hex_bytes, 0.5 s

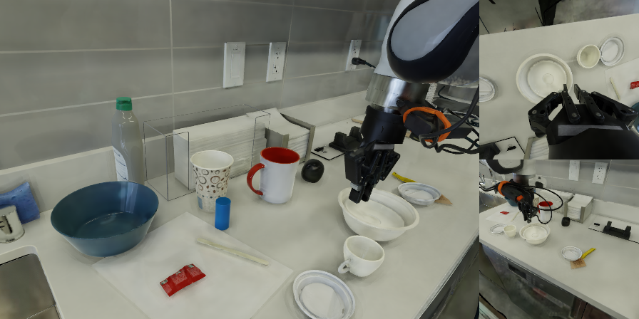R 248 301 494, -10 99 -8, -84 -13 -52, 24. Camera 396, 3 44 90, 100 -6 0

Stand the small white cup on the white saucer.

7FF8067FB7F87FD804BB0
